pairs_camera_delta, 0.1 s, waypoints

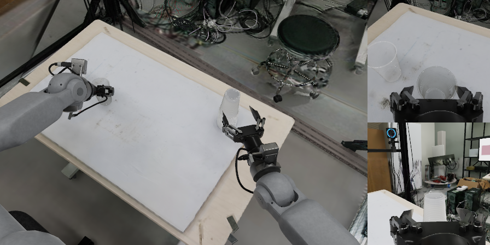R 166 -39 992, -22 -72 65, 97 -19 12, 87. L -301 -118 1158, 7 -10 99, 99 9 -6, 84. Camera 1004, 0 -53 -85

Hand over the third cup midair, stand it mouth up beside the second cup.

R: position x=+0 y=-17 z=+11 rotation rx=-0.3 ry=-0.3 rz=+0.3 grip=+1 | L: position x=+0 y=+3 z=-14 rotation rx=-0.1 ry=+0.3 rz=+0.3 grip=+4
